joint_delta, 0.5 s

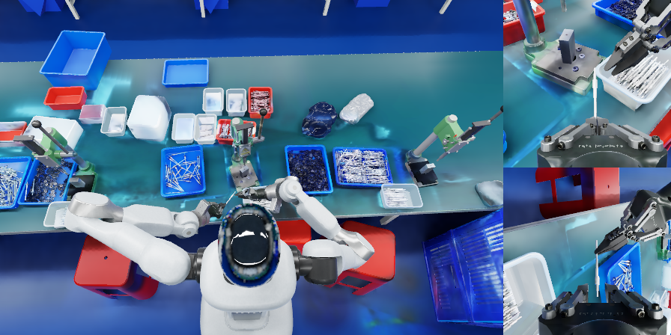R joints -50 51 -9 116 -46 33 -49, 377 35 138, 19 77 -61, 8 60 79, 22. L joints -29 -26 118 -134 -79 0 -33, 349 99 102, 54 -47 -70, -67 -74 -1, 2. Camera -143 11 1407, 47 -3 -88, -3 -100 2

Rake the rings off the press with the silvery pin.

R520497482492501505506499 L500500500500500500500498
